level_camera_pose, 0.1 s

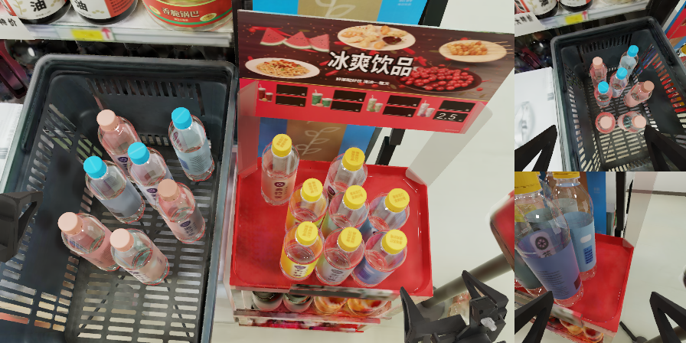R 271 759 138, -24 34 91, 97 1 25, 99. L -290 517 203, 23 71 66, 95 -1 -32, 89. Camera 870, 0 92 40, 100 0 0
R568690284476534591597501525099 L428629301523571566595499468089

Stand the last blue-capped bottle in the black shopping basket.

L428628301524571567594499467090
